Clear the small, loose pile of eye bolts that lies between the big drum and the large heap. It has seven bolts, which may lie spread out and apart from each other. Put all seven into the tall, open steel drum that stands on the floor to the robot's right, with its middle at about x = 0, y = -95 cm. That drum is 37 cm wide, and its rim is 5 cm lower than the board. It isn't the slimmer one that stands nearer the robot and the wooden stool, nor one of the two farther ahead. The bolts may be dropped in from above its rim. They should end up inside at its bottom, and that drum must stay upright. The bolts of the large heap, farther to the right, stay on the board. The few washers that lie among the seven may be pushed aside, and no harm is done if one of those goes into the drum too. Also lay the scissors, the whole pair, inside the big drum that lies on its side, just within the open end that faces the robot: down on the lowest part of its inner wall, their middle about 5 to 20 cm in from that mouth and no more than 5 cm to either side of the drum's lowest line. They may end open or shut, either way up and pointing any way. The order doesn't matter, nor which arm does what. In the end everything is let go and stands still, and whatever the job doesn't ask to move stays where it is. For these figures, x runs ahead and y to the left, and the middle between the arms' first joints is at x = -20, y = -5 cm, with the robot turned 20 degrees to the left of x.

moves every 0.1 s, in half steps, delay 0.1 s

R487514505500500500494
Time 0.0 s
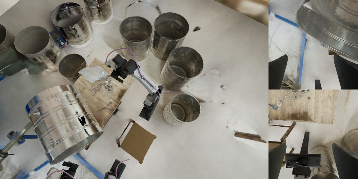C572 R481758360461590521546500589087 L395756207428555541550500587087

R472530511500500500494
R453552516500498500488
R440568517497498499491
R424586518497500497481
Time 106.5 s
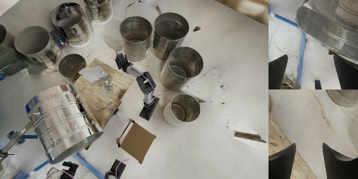C572 R473810412472569567591498540051 L395756207428556541550500587087

R367462420516480509505
R367472416514480510500
R367480416512480508500
R370476413512480510500
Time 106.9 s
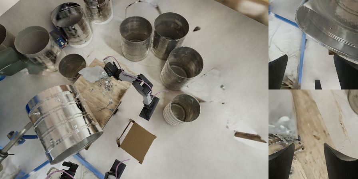C572 R449811394458567562582498558055 L395756207428556541550500587087

R373466414514482514500
R386464421512486515500
R400468429510488515500
R417474444509492514500
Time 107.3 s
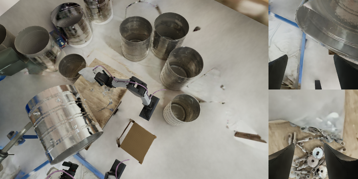C572 R429815376447565554570498571055 L395756207428556541550500587087

R426476453509496514500
R435476465509498514500
R442474473509500514500
R451472482508502514500
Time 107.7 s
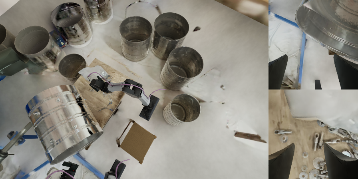C572 R419819365442565550563498577055 L395756207428556541550500587087

R455470487508502514500
R459470492507502512500
R462468495507504512500
R463466499507504512500
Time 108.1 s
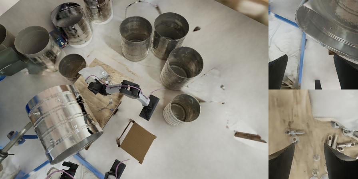C572 R415822360440564548560497580055 L395756207428556541550500587087

R466464500508504514500
R467462504508506514500
R469462503507506512500
R472462504507506512500
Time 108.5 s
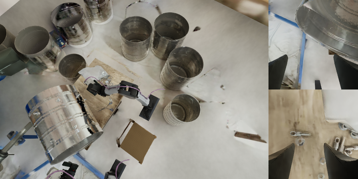C572 R412824359439564547559498581055 L395756207428556541550500587087

R472460506507506512500
R476458509505506513500
R478456510505508513500
R479454512505508513500
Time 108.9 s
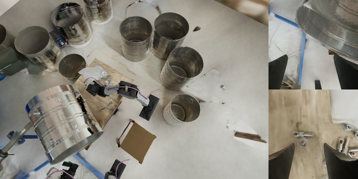C572 R411826358439564546559497581055 L395756207428556541550500587087

R479452512508508514500
R479452512507508512500
R481454512507508512500
R483456511507506512500
R483456511507506512500
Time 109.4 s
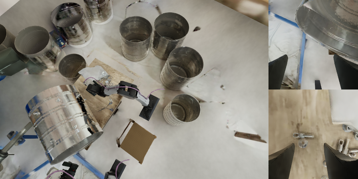C572 R411825358439564546559498581055 L395756207428556541550500587087

R485458510506506510500
R485458510506506510500
R485458510506506510500
R485458510506506510500
R485458510506506510500
R485458510506506510500
R486460508506506510500
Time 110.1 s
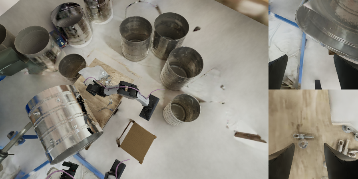C572 R410824358438563547559498581055 L395756207428556541550500587087

R488466507504506509500
R493474505502504506500
R495476504500502506500
R496478501
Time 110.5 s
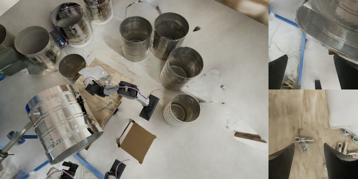C572 R409822359438561549560497580055 L395756207428556541550500587087

R496480501
R496480501
R496480501
R496480501
R496480501
R496480501
R493484503502504506500
R488488502502506506500
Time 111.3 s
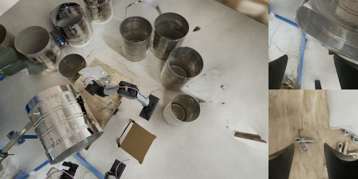C572 R409822359438561549561498579055 L395756207428556541550500587087

R486492503502506506500
R485500501501508504500
R487512501501508502500
R490520502500508500500
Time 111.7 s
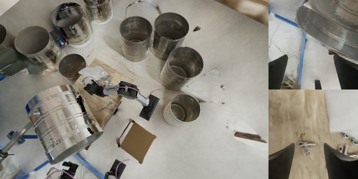C572 R406819359437558552563500578055 L395756207428556541550500587087

R494530500500506496500
R498532501500504496500
R500528500
R503524501
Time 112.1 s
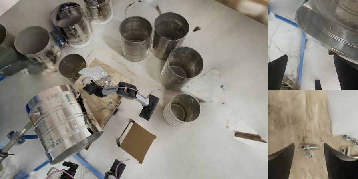C572 R405819359437557553565500576055 L395756207428556541550500587087

R503524501
R502526499
R502526499
R502526499
R502526499
R502526499
R504522499
R502510499
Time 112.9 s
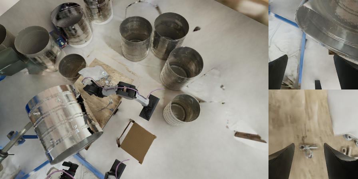C572 R405821359438557554565500576055 L395756207428556541550500587087

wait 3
R500508500499502498500
R499514498
R499518498499500496500
R501518497
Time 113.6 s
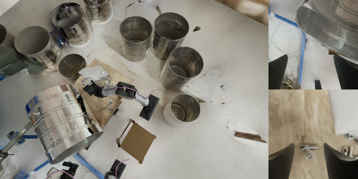C572 R405823359439558554566499575055 L395756207428556541550500587087

R499516498499500496500
R499516498
R500518500
R504518499498500494500
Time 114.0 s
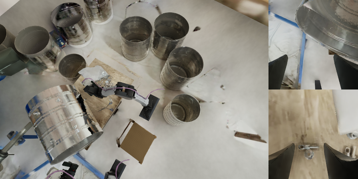C572 R405826359440559554566498575055 L395756207428556541550500587087

R506518498498500494500
R504514499
R504510499
R502506499
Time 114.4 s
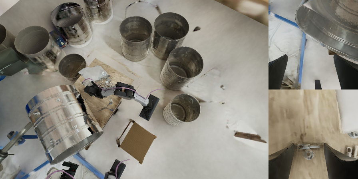C572 R405827359441560553566498575055 L395756207428556541550500587087

R502504499
R502504499
R502506499
R504506499
R502504499
R502504499
R502504499
R502504499
R502504499
R502504499
R502504499
R502504499
R502504499
R502504499
R502504499
R502504499
R502504499
R502504499
R502504499
R502504499
R502504499
R502504499
R502504499499500498460
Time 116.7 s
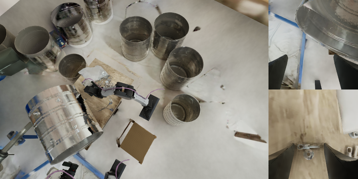C572 R405828359441561553566498575055 L395756207428556541550500587087

R502504499499500498460
R503502501500500500460
R503502501500500500460
R503504501499500498460
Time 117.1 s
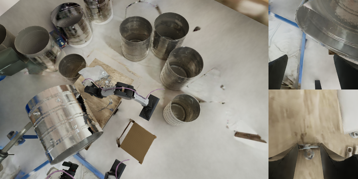C572 R405828359441561553566498575041 L395756207428556541550500587087

R503504501
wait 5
R498474501502500506490
R494446502502500512490
R497414499505500518490
R501382497506500526490
R532356483507498529490
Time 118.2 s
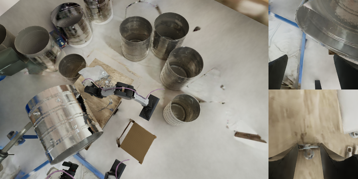C572 R405827359441561553566498575041 L395756207428556541550500587087

R560342471508498531490
R594368449505490524490
R614400435503484514490
R642440446501484502490
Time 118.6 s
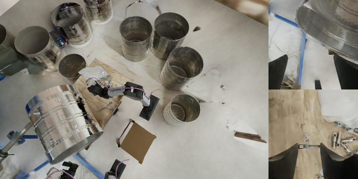C572 R417810353434555552564503577041 L395756207428556541550500587087

R655464462500484494490
R646476528500500494490
R624478583501514497490
R614482630502530499490
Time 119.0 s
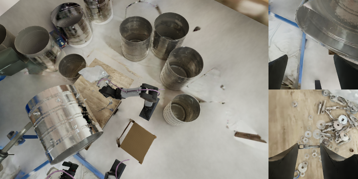C572 R442808351436560548561502579041 L395756207428556541550500587087

R614490636502534499490
R619490628502536499490
R627488621502536499490
R638488608503536501490
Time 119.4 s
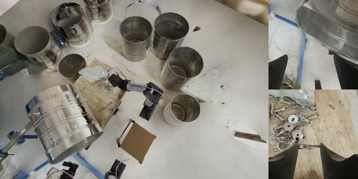C572 R462809375452564560579501562041 L395756207428556541550500587087

R643488600504536500490
R647490594502536499490
R646492592502536499490
R645492594502536499490
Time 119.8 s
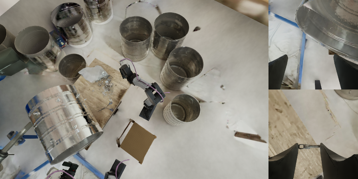C572 R487811394471567568592501539041 L395756207428556541550500587087

R640496597501534497490
R636498604501532497490
R633490612504530499490
R636484611506528500490
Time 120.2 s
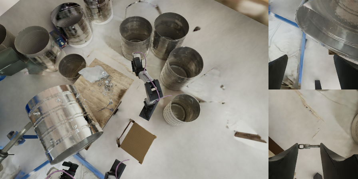C572 R513815409490571569599500514041 L395756207428556541550500587087

R639482607508526499490
R649482597508526499490
R654482589507526497490
R661482574506526498490
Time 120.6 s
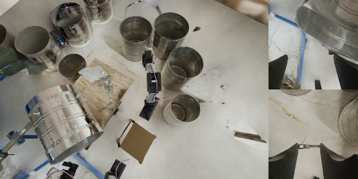C572 R538818425505573568600500493041 L395756207428556541550500587087

R665484561503524497490
R672484546505524496490
R675484538505524496490
R676484523505524496490
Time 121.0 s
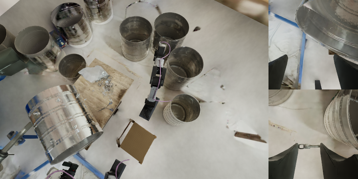C572 R567820433517575564597500475041 L395756207428556541550500587087

R675484517505522496490
R663482506505520496490
R652482500505518496490
R627478496505514496490
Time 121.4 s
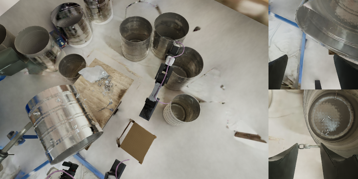C572 R596823433526577558591500458041 L395756207428556541550500587087

R609478495505510496490
R587476497506506493490
R572476498506504493490
R553476499506502493490
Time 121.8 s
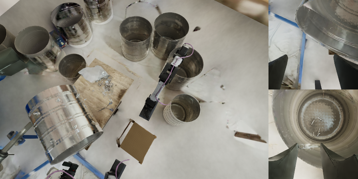C572 R613824431531578555587501450041 L395756207428556541550500587087

R543476501506500493490
R537474501506500493540
R533474502506500493540
R526474505506500493540
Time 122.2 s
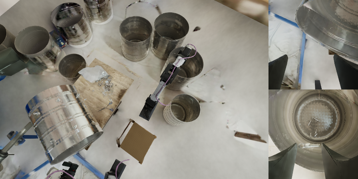C572 R618824429532578554586501448062 L395756207428556541550500587087

R519474506504498494508
R514476508504498494500
R514476508506498493500
R514476508506498493500
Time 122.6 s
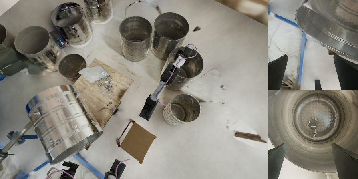C572 R619824429532578553585501448086 L395756207428556541550500587087

R514476508506498493500
R514476508506498493500
R514476508506498493500
R514476508506498493500
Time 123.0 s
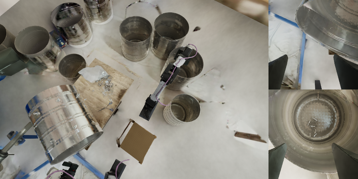C572 R619824429532578553585501448086 L395756207428556541550500587087

R514476508506498493500
R511478506505498496500
R508482503
R503484503
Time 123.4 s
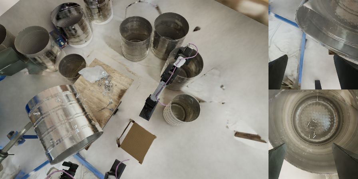C572 R621823430533577555586500449086 L395756207428556541550500587087

R503488501
R503488501
R503488501
R503488501
R503488501
R503488501
R501488502
R501490502
R501490502
R501490502
R501490502
R501490502
R501490502
R501490502
R501492502 L516504513504502500460
R501492502 L532508528509504501460
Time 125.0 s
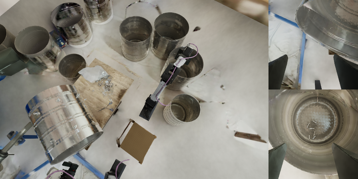C572 R621823430533577555586500449086 L395756207428556542550500587078

R501492502 L557516549515504501460
R501492502 L572522558520504497477
R501492502 L586528568525500488485
R501492502 L592530574530498482500
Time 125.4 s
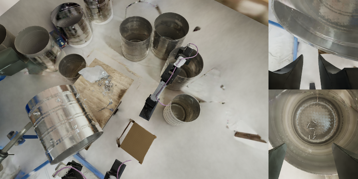C572 R621823430533577555586500449086 L406758216431551552558495582027

R501492502 L598528578529496474500
R500492500 L597524574527492470500
R500492500 L597528570522492468500
R500494500 L599532563518494468500
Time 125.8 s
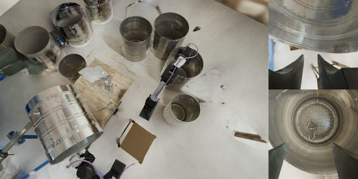C572 R621823430533577555586500449086 L426760232444549566565477572025

R500494500 L599530557512494470500
R500494500 L600532554506496472500
R500494500 L599534558501496476500
R500494500 L601532562498496479500
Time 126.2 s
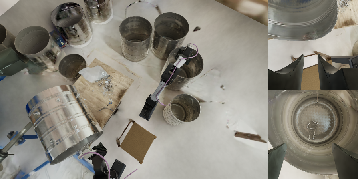C572 R621823430533577555586500449086 L447764243459553574568463564025

R500494500 L592528572494488485500
R500494500 L583518584492482490500
R500494500 L556512607493472498500
R500494500 L531514621493466505500
